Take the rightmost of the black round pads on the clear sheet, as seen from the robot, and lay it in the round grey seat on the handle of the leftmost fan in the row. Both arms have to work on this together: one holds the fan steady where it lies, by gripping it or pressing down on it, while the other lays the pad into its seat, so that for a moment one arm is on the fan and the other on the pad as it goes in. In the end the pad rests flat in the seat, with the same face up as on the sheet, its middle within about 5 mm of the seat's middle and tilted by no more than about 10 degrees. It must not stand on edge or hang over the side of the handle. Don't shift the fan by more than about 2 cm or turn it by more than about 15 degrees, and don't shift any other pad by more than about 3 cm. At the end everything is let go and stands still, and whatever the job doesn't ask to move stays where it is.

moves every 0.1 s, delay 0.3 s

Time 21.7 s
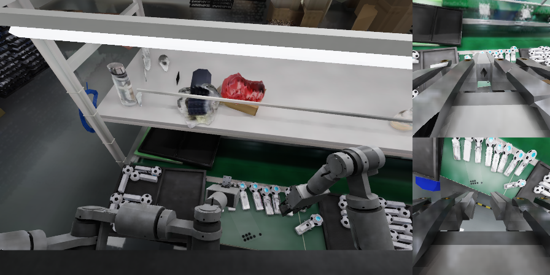C552 R577688306499600501598501521029e605640249 L524679328526581553596485475000e428626283 E500552

R500518500e501518499 L500518500e499519500
R500518500e501518499 L500518500e499518500
R500518500e500518499 L500518500e499518501
R500518500e500519499 L501517500e500518501
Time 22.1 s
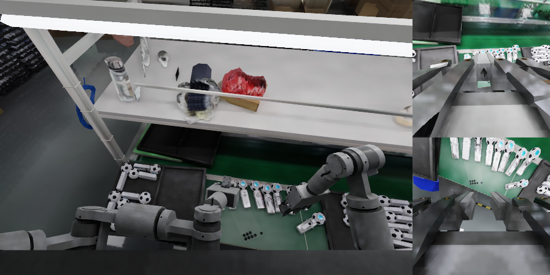C552 R577688306499600500598501521029e605640249 L524679328526581553596485475000e428626283 E500552

R500518500e501518499 L500518500e500519500
R500518500e501518499 L500518500e499519500
R500518500e501518499 L500518500e499519500
R500518500e500518499 L500518500e500519500
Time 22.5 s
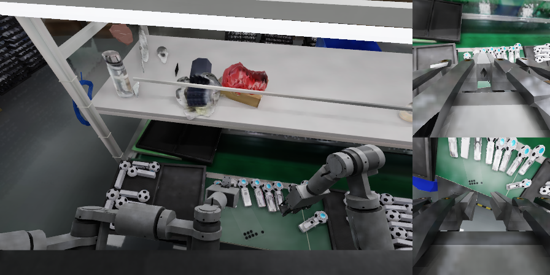C552 R577688306499600500598501521029e605640249 L524679328526581553596485475000e428626283 E500552

R500518500e500518499 L500518500e500518500
R500518500e501518499 L500518500e500518500
R500518500e501518499 L500517500e500518500
R500518500e500519499 L500517500e500519501
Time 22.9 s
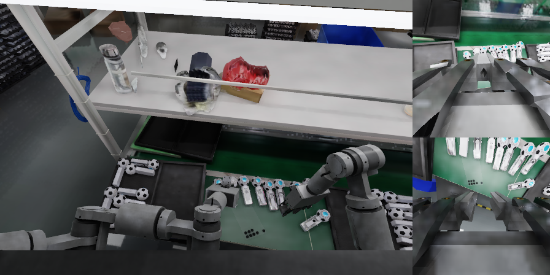C552 R577688306499600500598501521029e605640249 L524679328526581553596485475000e428626283 E500552

R500518500e500519499 L501518500e500519501
R500518500e501518499 L501518500e500518500
R500518500e501518499 L500518500e499518500
R500518500e501518499 L500518499e499519500
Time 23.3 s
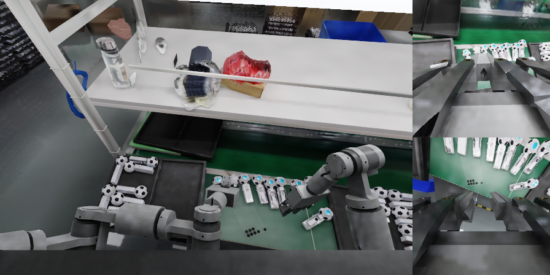C552 R577688306499600500598501521029e605640249 L524679328526581553596486475000e428626283 E500552

R500518500e500518499 L500518500e499519500
R500518500e500518499 L500518500e499519500
R500518500e501518499 L500518500e499519500
R500518500e501518499 L500518500e499518500
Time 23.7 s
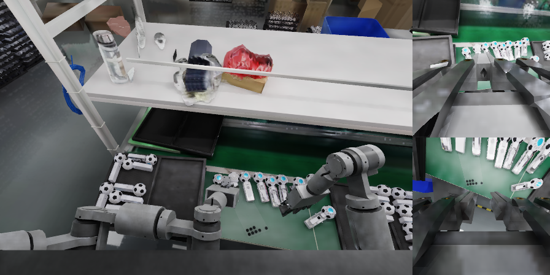C552 R577688306499600500598501521029e605640249 L524679328526581553596486475000e428626283 E500552

R500518500e500518499 L500517500e499518501
R500518499e500519499 L500517500e500519501
R500518499e500519499 L500518500e500519500
R500518500e500518499 L500518500e499518500
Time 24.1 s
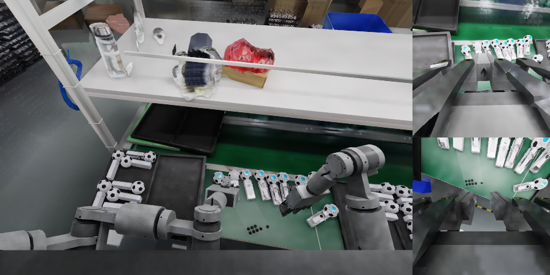C552 R577688306499600500598501521029e605640249 L524679328526581553596486475000e428626283 E500552

R500518500e501518499 L500518499e499518500
R500518500e501518499 L500518500e499518500
R500518500e500518499 L500518500e500518500
R500518500e500518499 L500518500e499519500
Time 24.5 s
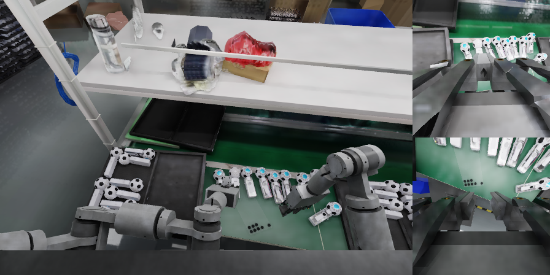C552 R577688306499600500598501521029e605640249 L524679328526581553596486475000e428626283 E500552

R500518500e501518499 L500518500e500519500
R500518500e501518499 L500518500e500518500
R500518500e500518499 L500518500e499518500
R500518500e500518499 L500518500e500519500
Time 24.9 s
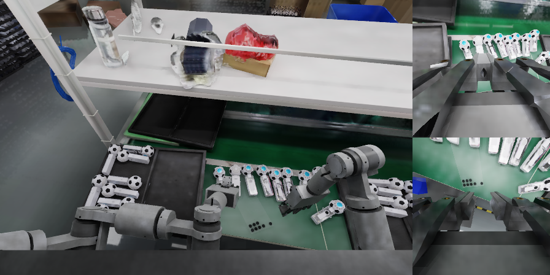C552 R577688305499600500598501521029e605640249 L524679328526581553596486475000e428626283 E500552

R500518500e501519499 L500518500e500519500
R500518500e501518500 L500518500e500518500
R500518500e500518499 L500517500e500518501
R500517500e500518499 L500517500e500518501
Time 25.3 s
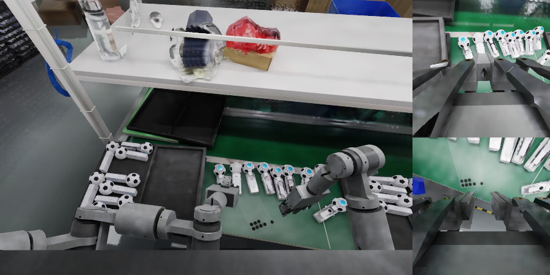C552 R577688305499600500598501521029e605640249 L524679328526581553596486475000e428626283 E500552

R500518500e500518499 L500518500e500518500
R500518500e501518499 L500518500e500519500
R500518500e501518500 L500518500e500519500
R500518500e500518499 L500518500e500519500
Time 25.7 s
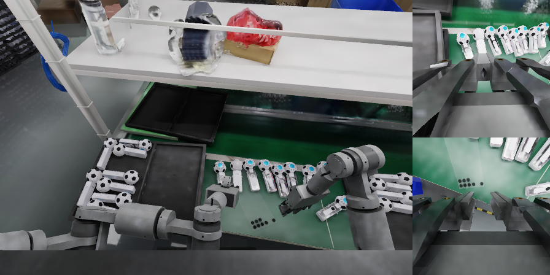C552 R577688305499600500598501521029e605640249 L524679328526581553596486475000e428626283 E500552

R500518500e500518499 L500518500e499518500
R500518500e501518499 L500518500e500518500
R500518500e501518499 L500518500e500518500
R500518500e500519499 L500518500e500519500
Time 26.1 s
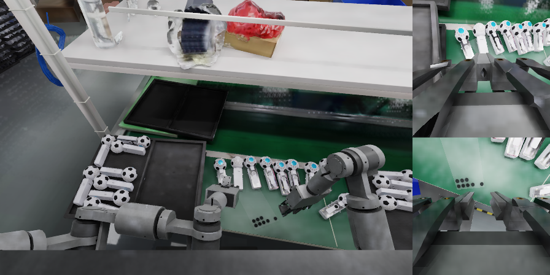C552 R577688305499600500598501521029e605640249 L524679328526581553596486475000e428626283 E500552

R500518500e500519499 L500518500e500519501
R500518500e501518499 L500518500e499518500
R500512500e501512499 L500512500e499512500
R500506500e500506499 L500506500e499506500
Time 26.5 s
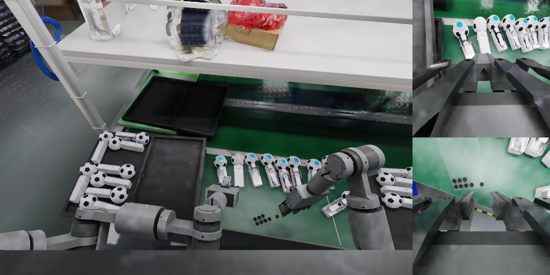C552 R577688305499600500598501521029e605640249 L524679328526581553596486475000e428625283 E500552

R500503500e500504500 L500503500e500504501
R500503500e500505500 L500503500e500505501
R500503500e499506501 L500503500e500506501
R500503500e500505500 L500503500e500505500
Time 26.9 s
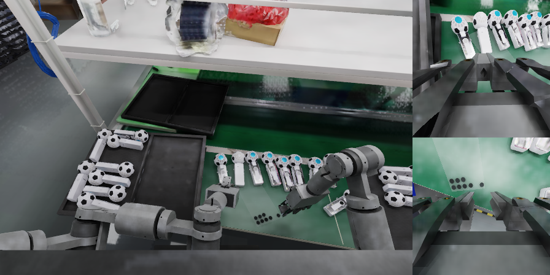C552 R577689306499600500598501520029e605640248 L524679328526581553596486475000e428626283 E500552

R500503500e500504500 L500503500e500504500
R500503500e500505500 L500503500e500505501
R500503500e499506501 L500503500e500506501
R500503500e500505500 L500503500e500505500
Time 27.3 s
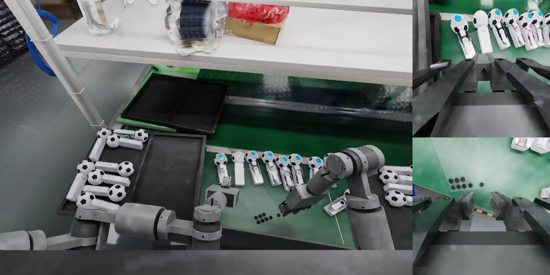C552 R577689306499600500598501520029e605640249 L524679328526581553596486475000e428626283 E500552

R500503500e500504499 L500503500e499504500
R500503500e500505500 L500503500e499505501
R500503500e500506500 L500503500e500506501
R500503500e500505499 L500504500e499505501
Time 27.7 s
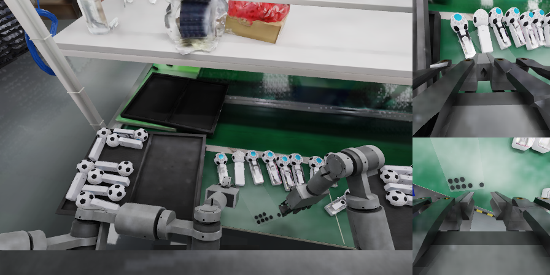C552 R577688306499600500598501520029e605640249 L524679328526581553596486475000e428626283 E500552

Re500503499 Le499503501
Re500503500 Le500503501
Re500503500 Le500503500
Re500503500 Le500503500
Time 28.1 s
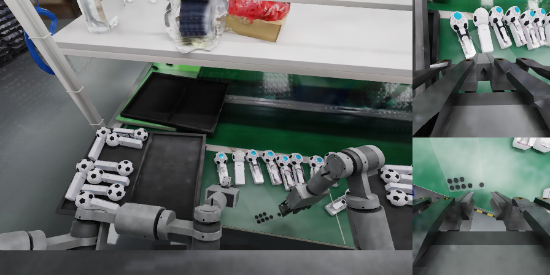C552 R577688306499600500598501520029e605640248 L524679328526581553596486475000e427626284 E500552

Re500503500 Le500503501
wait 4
R500506501 L500505506
R499512503 L500509512
R499517503500501501500 L500514519e495494521
R499520504 L501517524e495491526
R499523503e510501496 L500519528
R499525503e511501496 L501522527
R500523502 L500524519
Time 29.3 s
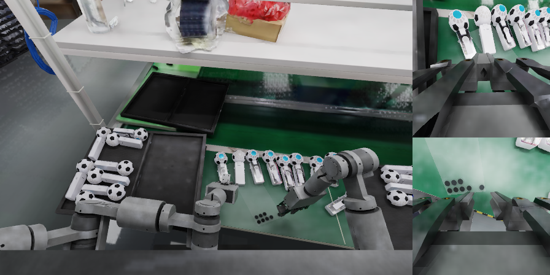C552 R577694307498600501598502520029e606640247 L524684334526581553596485476000e427624287 E500552

R500519500 L500524511e498495511
R500515499 L500519505e498495512
R500512500 L499514504
R500506500 L500508501
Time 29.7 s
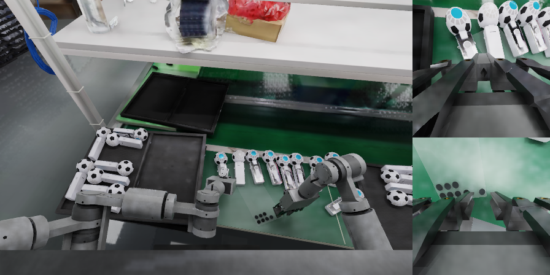C552 R576703308498600501598502519029e608640245 L525693343526581553596485475000e426622292 E500552

L500503500
hold
hold
hold
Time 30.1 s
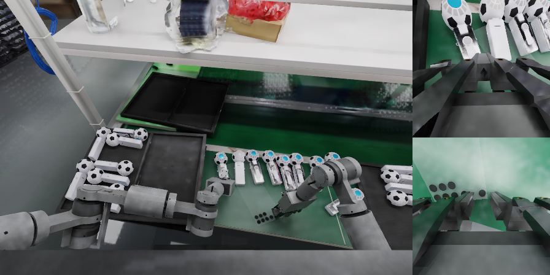C552 R576707308498600500598502519029e609640243 L524698345526581553596486475000e426621295 E500552

R500503499500500500480
R500505499500500500480
R501506499500500500488
R500505500
R500505500
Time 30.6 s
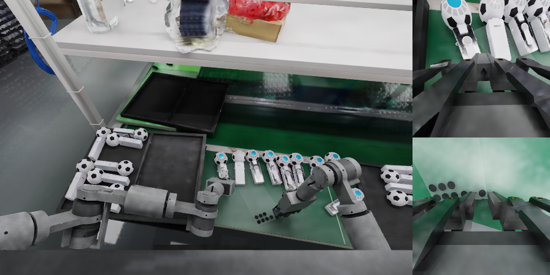C552 R576707308498600501598502519014e609640243 L524698345526581553596486475000e426621295 E500552

R500504500
R500503500
R500503500
R500503500
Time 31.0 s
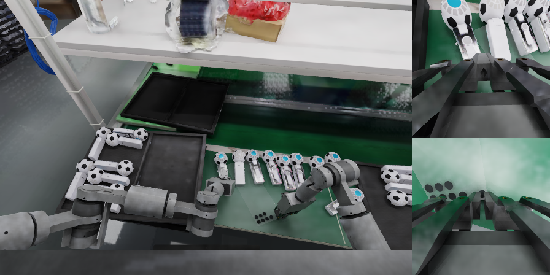C552 R577709308498600501598502519006e609640242 L524698345526581553596486475000e426621295 E500552

hold
hold
hold
hold
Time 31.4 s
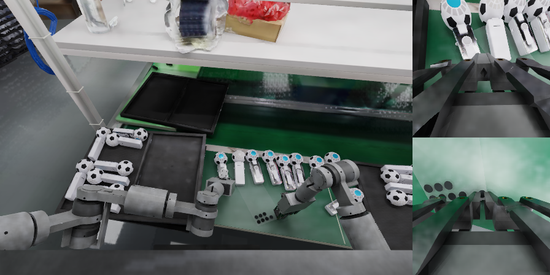C552 R576709308498600501598502519006e609640242 L524698345526581553596486475000e426621295 E500552

R500501499500500500495
R500501499500500500495
R501500498
R504502498
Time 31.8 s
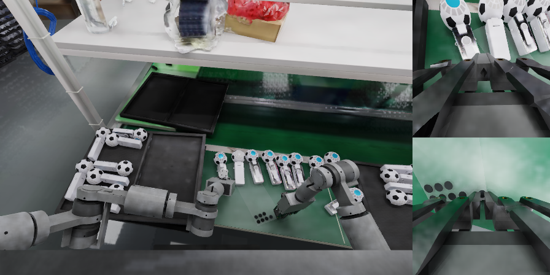C552 R576709308497600501598502519006e609640242 L524698345526581553596486475000e426621295 E500552

hold
hold
R500500500500500500506
hold
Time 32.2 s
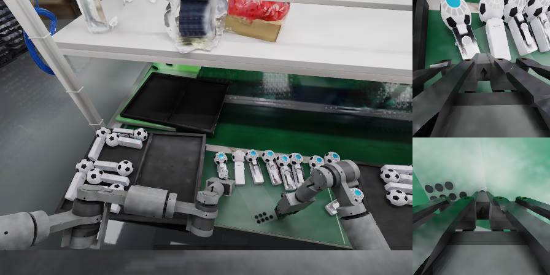C552 R576709308497600501598502519000e609640242 L524698345526581553596486475000e426621295 E500552

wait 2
R500502500
R500503500 L500501500
R500503500 L500502500
L500502500e499495510
R500496500 Le499494513
R500492500 L499501502
R497489499 L500503500
R495487500 L500503499
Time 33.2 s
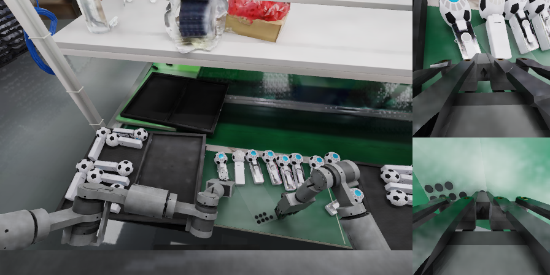C552 R576709308497600501598502519000e609640242 L524699344525581552596486476000e426620296 E500552

R490490499 L500502499e499494512
R487493498 L500502500e499492514
R486496497e497501506 L499502502
R487498498e499501507 L499502501
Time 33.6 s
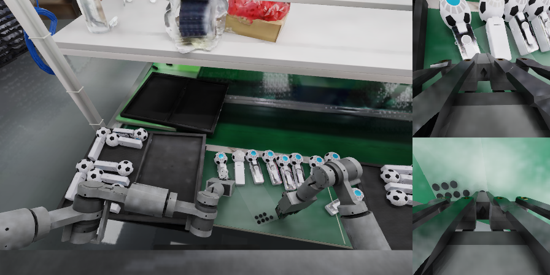C552 R575705307498600501598502519000e608640243 L524699344526581553596486476000e426620297 E500552

R489498499 L499503499
R491499499 L499503499
R495500499 L499502499e500493511
Le500493511
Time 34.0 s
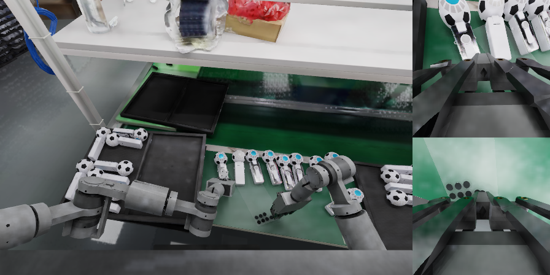C552 R570703306498600501598502519000e606640245 L525699344526581553596486475000e427618299 E500552

L499501502
hold
hold
hold
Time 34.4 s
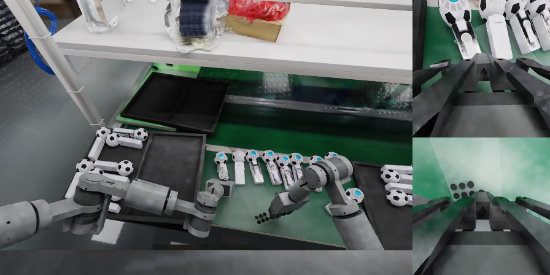C552 R568703306498600501598502519000e605640245 L524700344526581553596486475000e427617301 E500552

hold
hold
hold
hold
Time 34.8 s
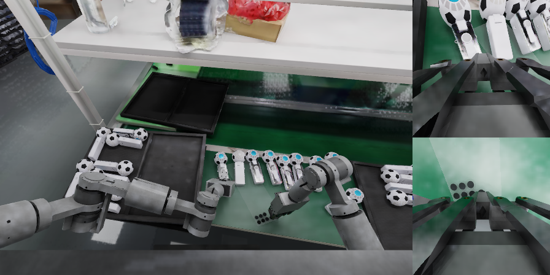C552 R568703306498600501598502519000e605640245 L524700344525581553596486475000e427617301 E500552

R497498506
R494496512501501500500
R492496516501502500500
R492496516501502501500
R491495515501502501500e498501517
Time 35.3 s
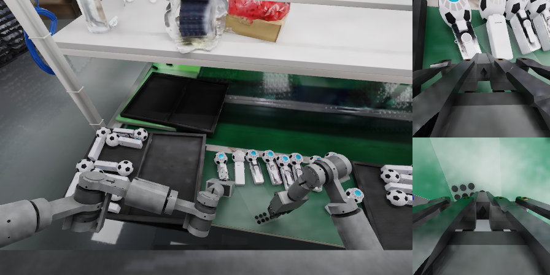C552 R567702308498600501598502519000e605640247 L524700344525581553596486475000e427616301 E500552

R492495515501502500500e499501518
R492495516501502500500
R492496516501502500500
R492496515502502500500
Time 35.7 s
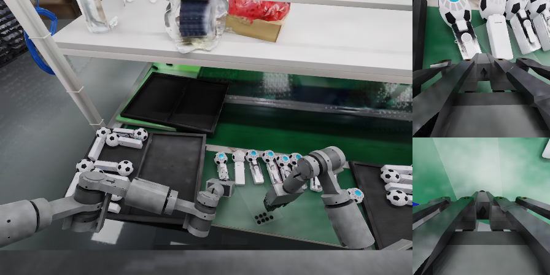C552 R564700314497600503599503516000e602640252 L524700344525581553596486475000e427616301 E500552

R492495515
R492495515501502501500e498499517
R492495516e499499518
R492496516501502500500
